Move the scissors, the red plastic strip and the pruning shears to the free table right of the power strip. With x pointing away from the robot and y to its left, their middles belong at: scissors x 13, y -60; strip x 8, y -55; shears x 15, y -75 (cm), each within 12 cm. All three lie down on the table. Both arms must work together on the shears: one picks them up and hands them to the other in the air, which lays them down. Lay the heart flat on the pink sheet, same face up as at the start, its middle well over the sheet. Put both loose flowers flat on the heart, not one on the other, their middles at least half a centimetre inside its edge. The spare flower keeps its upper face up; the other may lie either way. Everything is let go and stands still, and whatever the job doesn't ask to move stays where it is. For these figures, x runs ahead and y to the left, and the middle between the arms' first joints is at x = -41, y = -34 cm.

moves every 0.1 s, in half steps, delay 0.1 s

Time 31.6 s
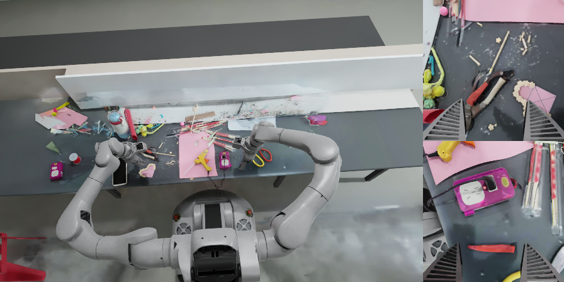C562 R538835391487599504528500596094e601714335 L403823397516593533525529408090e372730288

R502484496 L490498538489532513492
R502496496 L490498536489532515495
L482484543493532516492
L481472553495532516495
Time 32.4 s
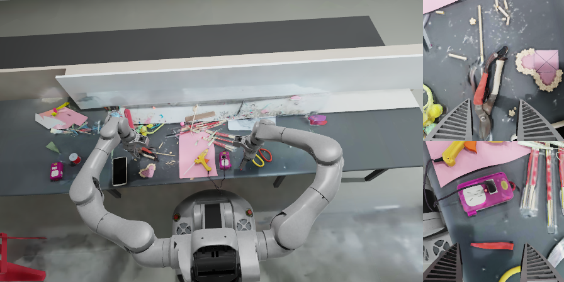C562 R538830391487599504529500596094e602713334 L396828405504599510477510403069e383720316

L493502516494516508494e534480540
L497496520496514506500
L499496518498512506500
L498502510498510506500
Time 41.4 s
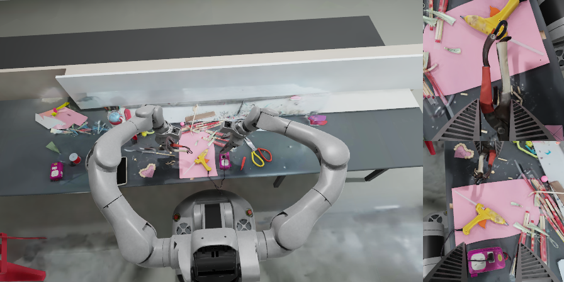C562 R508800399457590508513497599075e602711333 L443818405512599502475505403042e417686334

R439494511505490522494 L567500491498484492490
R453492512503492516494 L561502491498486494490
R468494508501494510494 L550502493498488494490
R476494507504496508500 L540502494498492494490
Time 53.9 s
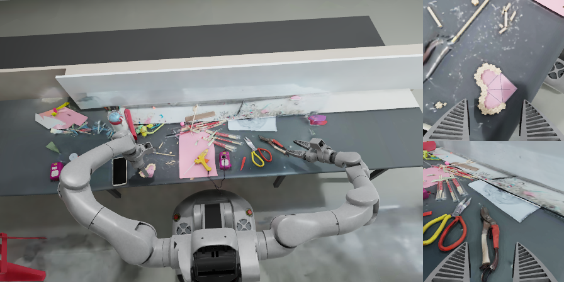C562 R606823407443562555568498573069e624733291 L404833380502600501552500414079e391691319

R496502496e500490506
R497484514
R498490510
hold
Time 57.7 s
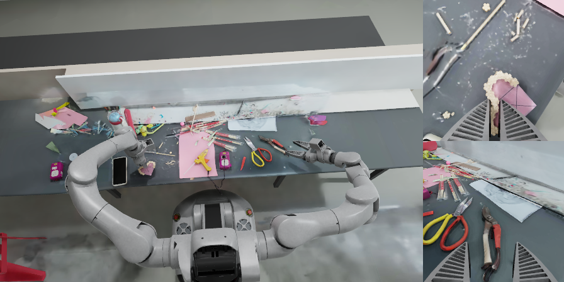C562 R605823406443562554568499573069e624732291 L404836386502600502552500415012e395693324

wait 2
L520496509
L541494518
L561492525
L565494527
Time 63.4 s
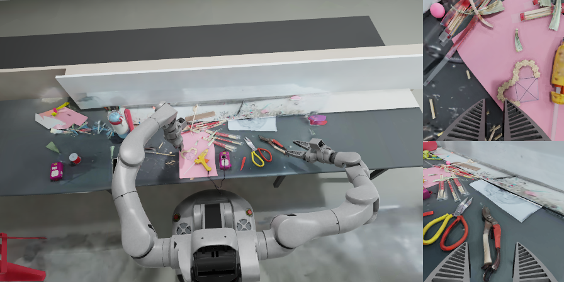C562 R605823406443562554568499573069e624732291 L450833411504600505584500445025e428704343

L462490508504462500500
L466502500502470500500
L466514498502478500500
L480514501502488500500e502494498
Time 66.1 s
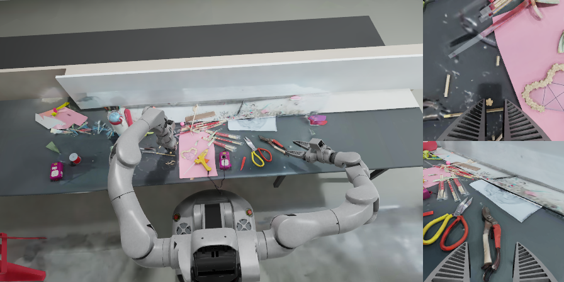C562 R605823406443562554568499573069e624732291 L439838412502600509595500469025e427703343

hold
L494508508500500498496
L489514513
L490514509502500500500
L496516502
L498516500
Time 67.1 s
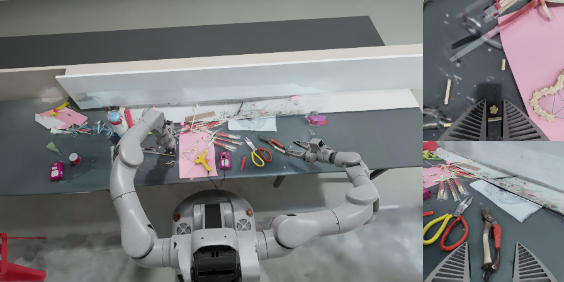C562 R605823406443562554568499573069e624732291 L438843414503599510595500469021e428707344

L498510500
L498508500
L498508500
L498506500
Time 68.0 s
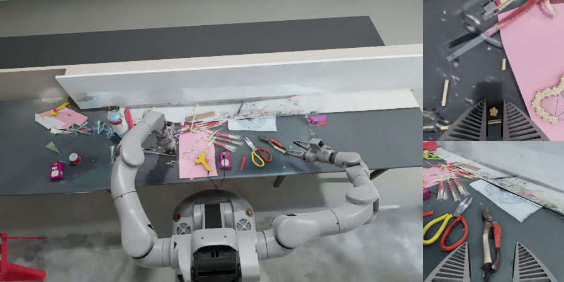C562 R605823406443562554568499573069e624732291 L438845414503599510595500469020e428708344

L498500500500500500495
L498500500500500500495
L500500500500500500495
L500500500500500500495
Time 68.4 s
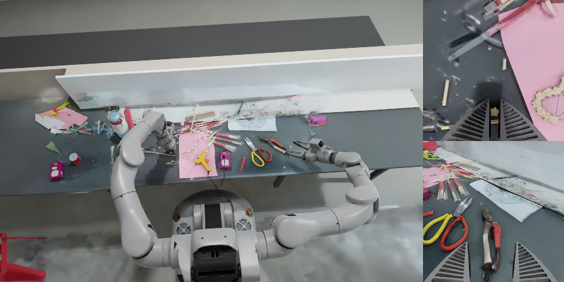C562 R605823406443562554568499573069e624732291 L438845414503599510595500469012e428708344

L500500500500500500495
L500500500500500500495
hold
hold
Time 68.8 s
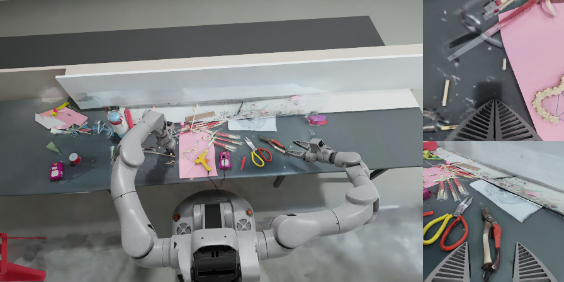C562 R605823406443562554568499573069e624732291 L438845414503599510595500469000e428708344

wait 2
L500484500
L500468500
L500460500
L502460498
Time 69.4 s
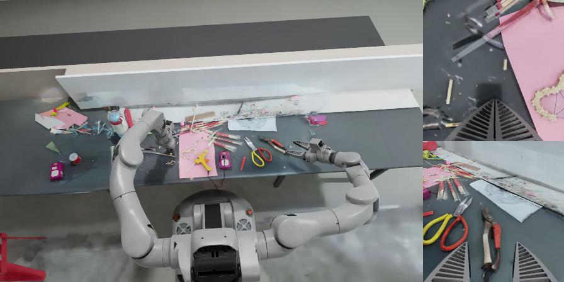C562 R605823406443562554568499573069e624732291 L437842414503599510595500469000e427706344

L504474498
L506486498
L506494498
L504496498
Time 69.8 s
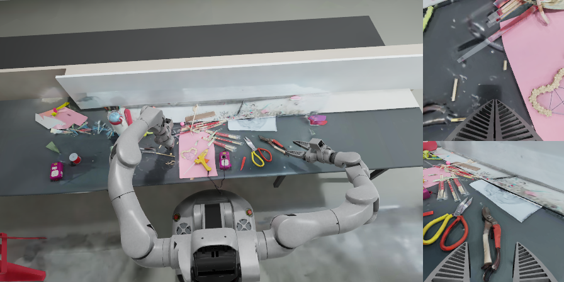C562 R605823406443562554568499573069e624732291 L437838414503599510595501469000e427704343

L504496498
L504496498
L504496498
hold
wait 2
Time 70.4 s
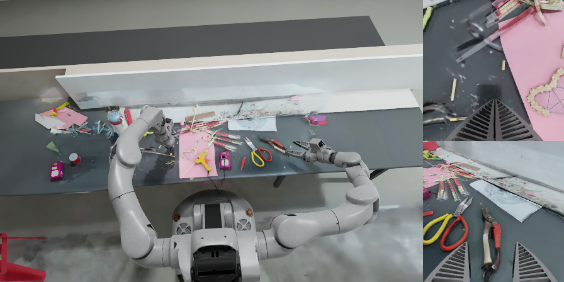C562 R605823406443562554568499573069e624732291 L437837414503599510595500469000e427703343

hold
L500504494500496500513
L499506490498494500513
L498506492498492502511
L498506496
L498508494498496500514
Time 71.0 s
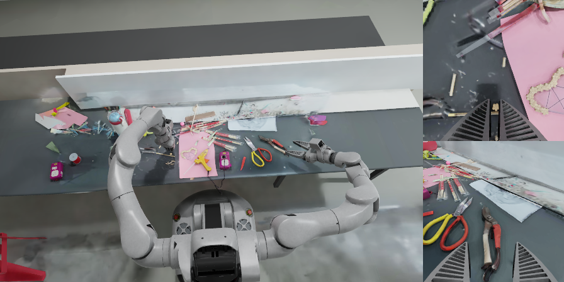C562 R605823406443562554568499573069e624732291 L437838413502600509596500473012e426703343

L498508492498494500514
L499508490496492502508e512502503
L498506492e516500503
L498504498
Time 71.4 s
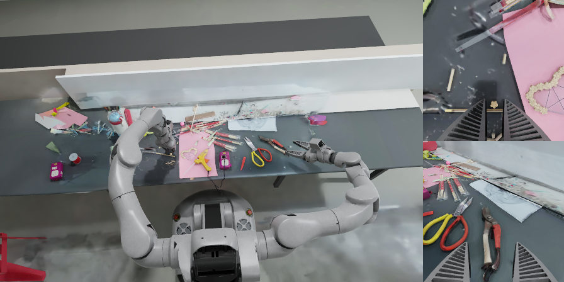C562 R605823406443562554568499573069e624732291 L437839411502600507597500477024e427704343

hold
hold
hold
hold
hold
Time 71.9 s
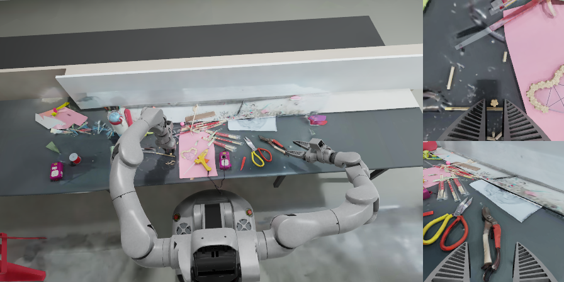C562 R605823406443562554568499573069e624732291 L437839410501600507597500477024e428704344

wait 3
L498508500502500498500
L498516502
L496514500502500500500
L496514498
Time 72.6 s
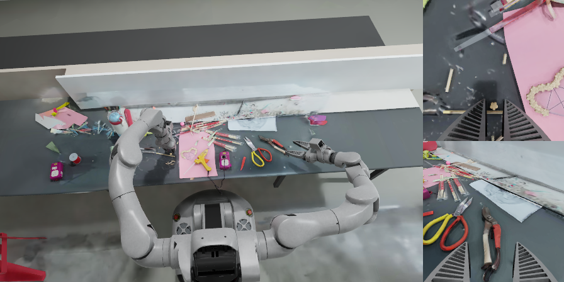C562 R605823406443562554568499573069e624732291 L438841411502600508597500477024e427705343

L498514496
L498514496
L496514496
L496514498
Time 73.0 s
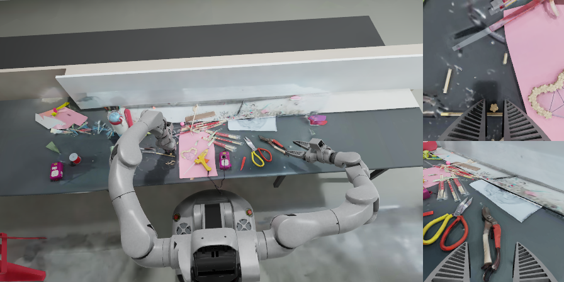C562 R605823406443562554568499573069e624732291 L438842411502600509597500477024e427705344

L496512498
L496512498
L496508498
L496506498
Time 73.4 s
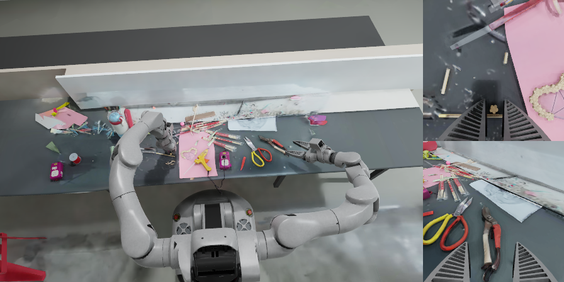C562 R605823406443562554568499573069e624732291 L438844411502600509597500478024e427706344

L496504498
L496504498
L496504498
L496504498
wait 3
L498500500500500500495
L500500500500500500495
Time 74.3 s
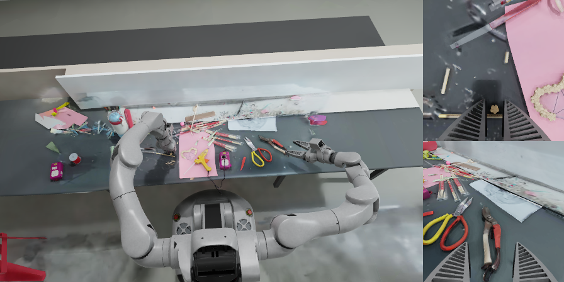C562 R605823406443562554568499573069e624732291 L437845411502600509597500477023e427707344

L500500500500500500495
L502500500500500500495
L502500500500500500495
L502500500500500500495
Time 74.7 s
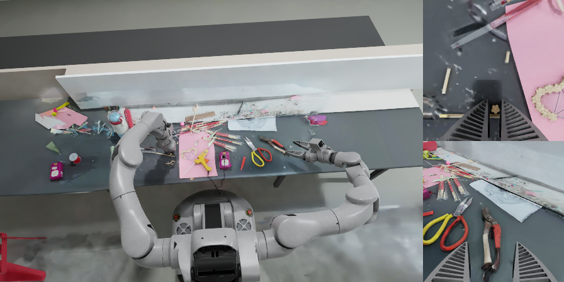C562 R605823406443562554568499573069e624732291 L437845411502600509597500477015e427707344

L502500500500500500495
L500500500500500500495
L500500500500500500495
L500500500500500500495
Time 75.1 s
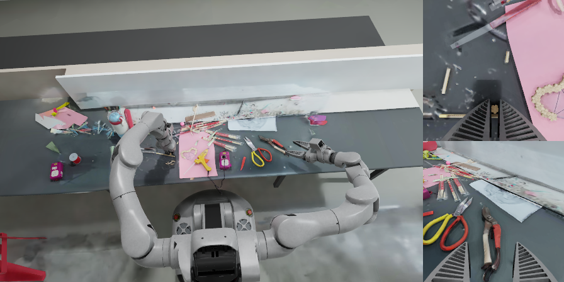C562 R605823406443562554568499573069e624732291 L437845411502600509597500477011e427707344

L500500500500500500495
L500484500500500500508
L500468500
L498458500
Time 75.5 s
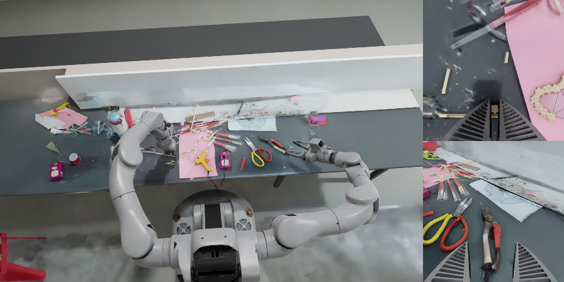C562 R605823406443562554568499573069e624732291 L437844411502600509597500477011e427706344

L498458500
L500474500
L502488498
L502496496
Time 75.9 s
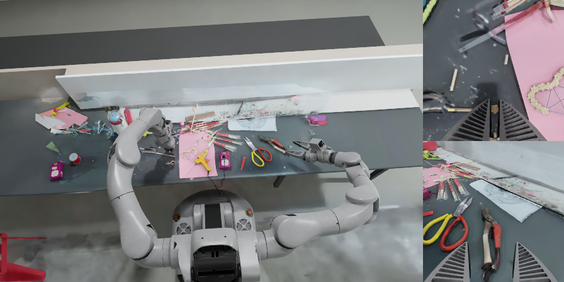C562 R605823406443562554568499573069e624732291 L437838411502600509597501477011e426702343

L500496498
L500496500
L502496500
hold
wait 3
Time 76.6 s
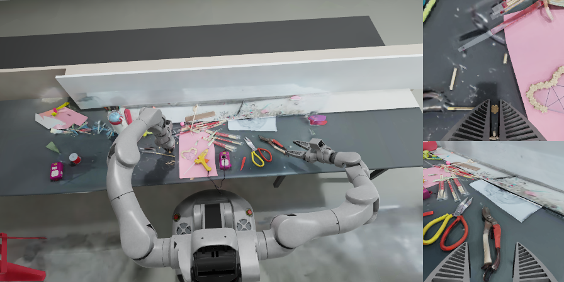C562 R605823406443562554568499573069e624732291 L437838411502600509597500477011e426702343

L522492497
L544486492
L563486489502512500500
L566486493502526500500
L554492497502534500500
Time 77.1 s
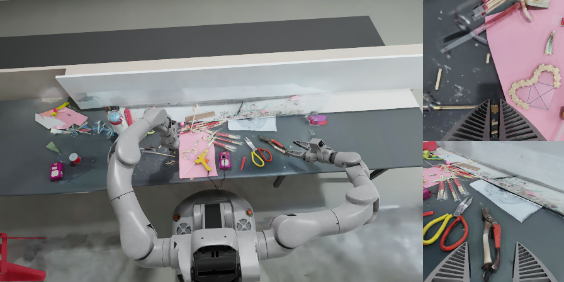C562 R605823406443562554568499573069e624732291 L446835409502600509596500472011e428700342

L540498494500538500500
L528502491498540500500
L526502491498540500500
L524502491500538500500
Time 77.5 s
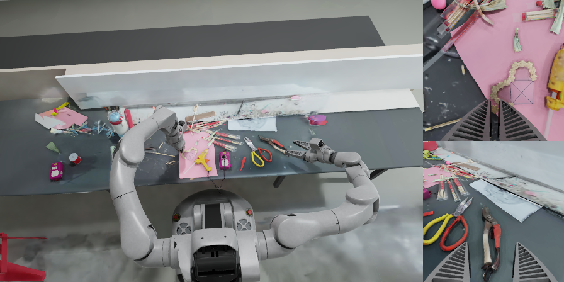C562 R605823406443562554568499573069e624732291 L453835408504600508585500448011e431698343

L524502495500538500500
L520504497500540500500e520488499
L520504499500540498500
L524502501502540498500
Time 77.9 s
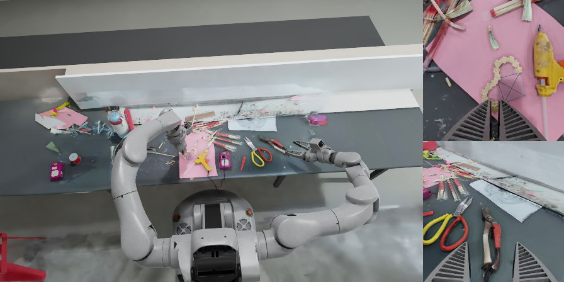C562 R605823406443562554568499573069e624732291 L457835406506600506568500426011e434696342

L522502499502540500500
L520504495500540500500
L520506497500540500500
L520508497500538498500
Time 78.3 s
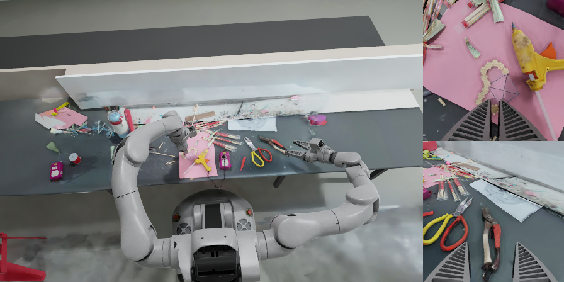C562 R605823406443562554568499573069e624732291 L460836406507600505548501412011e436695342

L520512497500538498500
L514518497500526500500
L512526497500516500500
L504530496500508500500
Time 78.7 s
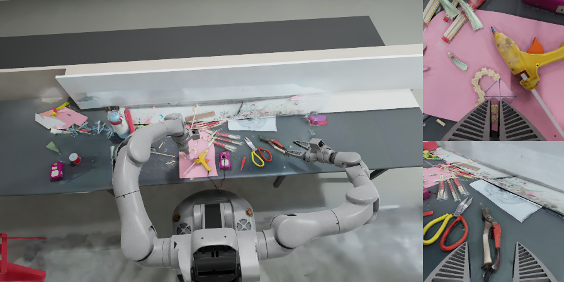C562 R605823406443562554568499573069e624732291 L463838405509600503525501403011e438696342

L502530496
L500524498
L498520500
L498512500500502500514
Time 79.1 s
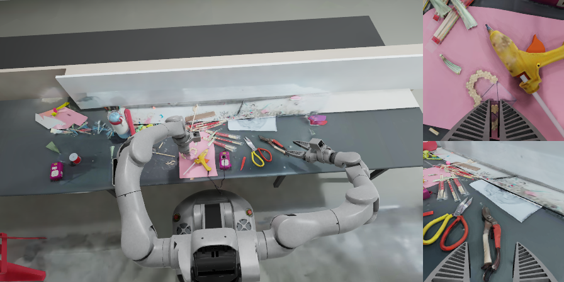C562 R605823406443562554568499573069e624732291 L463842405509600503523501403011e438698343

L498508500500502500508
L498506500
L498504500
L500504498
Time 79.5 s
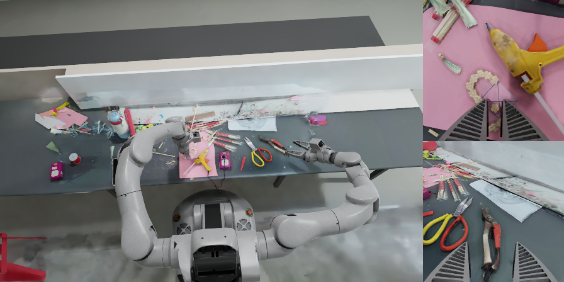C562 R605823406443562554568499573069e624732291 L463843405509600503523501403019e438699343

L500504500
L500486500
L498466500
L498454500
L498454502
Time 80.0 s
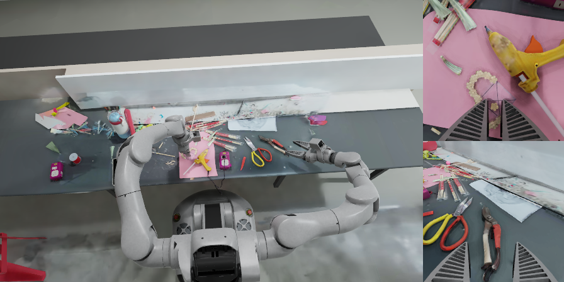C562 R605823406443562554568499573069e624732291 L464841405509600502522500402019e438697343

L498472500
L500488500
L500496498
hold
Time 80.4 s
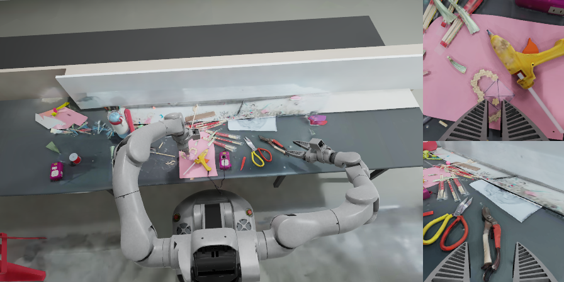C562 R605823406443562554568499573069e624732291 L463835405509600503522501402019e437693342

hold
L484498497500490500500
L470498497500482500500
L446496499500472500500
L432494499500466500500
L422494498500462500500
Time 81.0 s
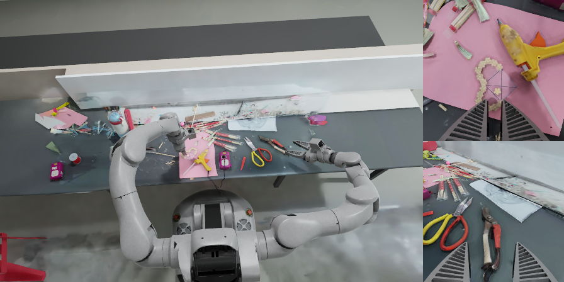C562 R605823406443562554568499573069e624732291 L456835405509600504536500407019e433693341

L422496498500460500500
L422496498500458500500
L422496496500460500500
L422494498502460500500
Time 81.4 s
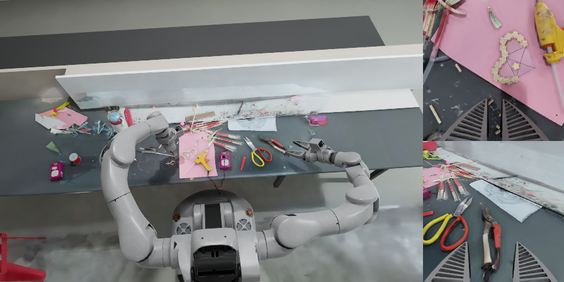C562 R605823406443562554568499573069e624732291 L442834404508600506560500420019e425692339

L424496500502458502500
L424496498500460500500
L426496498500460500500
L426496496500460500500
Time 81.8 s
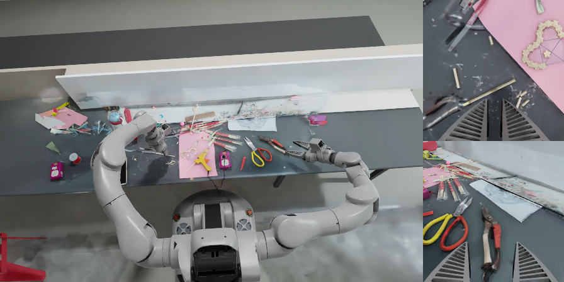C562 R605823406443562554568499573069e624732291 L428833404506599508580500440019e417692337

L426498496500460500500
L424498496500460500505
L422500494500460500505
L422500494500460502500
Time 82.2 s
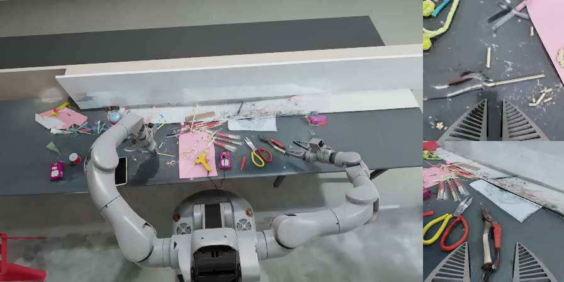C562 R605823406443562554568499573069e624732291 L414832405504599510593500464021e411693335

L420500494500458502500
L420498494500460500500
L420500494500460500500
L448500495500476500500
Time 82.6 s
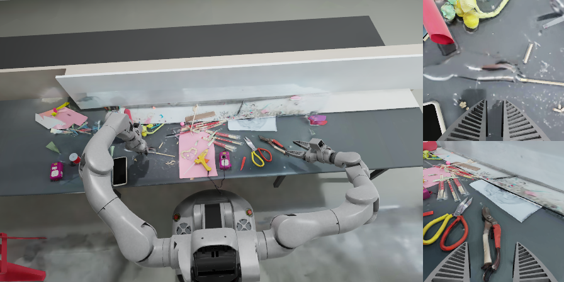C562 R605823406443562554568499573069e624732291 L400831404501599511600500492022e406696333

L454504494498480502500
L454504494498478500500
L458504494500482502500
L472510495500490502500
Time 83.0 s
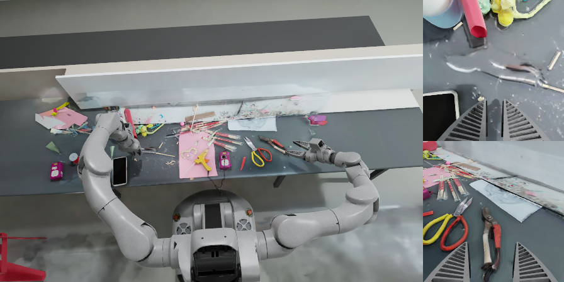C562 R605823406443562554568499573069e624732291 L391831404499599511600500507022e405698333

L480516499e508510508
L486516501e511510511
L496510506
L500506504
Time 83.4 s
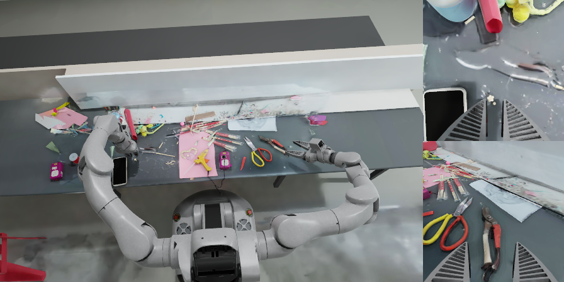C562 R605823406443562554568499573069e624732291 L387834403498599510599501510022e405699334

L496508502
L494510502
L492510502
L492510502
